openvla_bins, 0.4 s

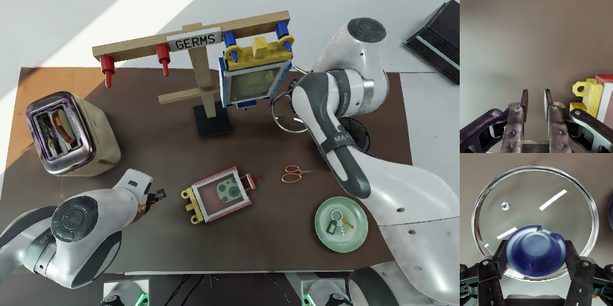R 247 -164 690, -2 18 98, 76 64 -10, 64. L -257 156 648, -2 15 99, 92 -37 8, 24. Camera 763, 2 -15 -99

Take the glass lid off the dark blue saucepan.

128 132 153 128 128 127 68 128 128 128 128 128 128 68
